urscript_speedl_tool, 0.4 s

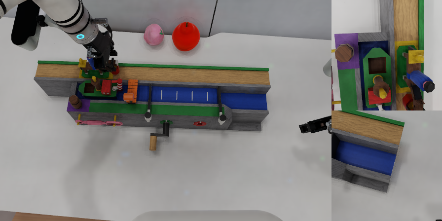R 329 601 209, -6 98 20, 96 0 28, 39. L -131 594 373, 19 97 13, 4 -14 99, 35. Camera 771, 0 93 38, 100 0 0

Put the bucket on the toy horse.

speedl(in_tool([0.000, 0.000, 0.000, 0.00, 0.00, 0.00]), a=5) # right
rq_move(90) # right
speedl(in_tool([0.037, -0.047, -0.104, 0.00, 0.00, 0.00]), a=5) # left
rq_move(103) # left
